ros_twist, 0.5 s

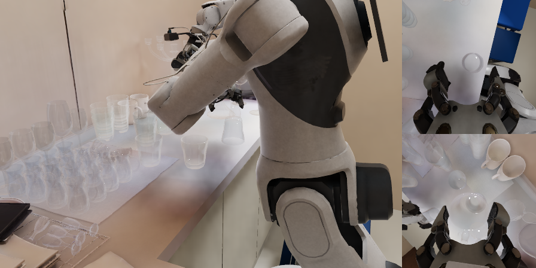R 504 -361 226, 32 49 -81, 75 -65 -10, 93. L 253 -245 138, 7 -61 -79, -97 -21 7, 93. Camera -185 946 509, 39 -85 -35, -91 -41 -1

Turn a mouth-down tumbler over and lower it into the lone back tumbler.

right_twist: {linear: {x: 0.010, y: -0.012, z: -0.012}, angular: {x: -0.15, y: -0.03, z: 0.06}}
right_gripper: {position: 0.063}
left_twist: {linear: {x: -0.018, y: -0.016, z: -0.022}, angular: {x: 0.15, y: -0.06, z: -0.02}}
left_gripper: {position: 0.094}
